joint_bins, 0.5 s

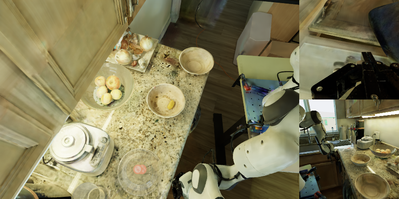R joints 54 65 -13 -92 -44 155 102, 503 389 -134, 38 -27 -88, 25 95 -19, 3. Camera 622 471 961, 3 -45 -89, -100 -8 0

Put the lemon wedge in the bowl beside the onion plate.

143 98 127 91 129 127 150 52
